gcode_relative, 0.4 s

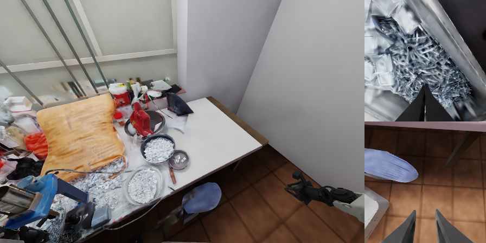R 400 -533 110, 47 27 -84, 50 -86 1, 30. L 165 735 26, 0 3 -100, -20 -98 -3, 1. Base. Camera 159 58 833, 74 2 -67, 2 -100 -1

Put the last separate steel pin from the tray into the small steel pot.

T1 G91 G1 X0.0 Y0.0 Z0.0 A0.0 B0.0 C0.0 S30.1
T2 G91 G1 X-0.5 Y-8.9 Z15.2 A-3.0 B-2.0 C0.6 S0.0
